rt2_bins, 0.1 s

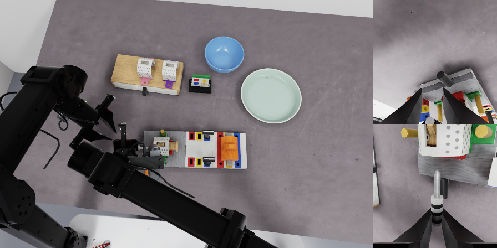R 274 172 94, 50 4 -87, -86 -6 -50, 11. L 311 237 86, -20 -43 -88, 90 -44 1, 22. Camera 144 5 763, 31 3 -95, 9 -100 0

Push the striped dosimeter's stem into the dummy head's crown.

0 129 129 124 128 128 128 255 128 128 128 128 128 128 194
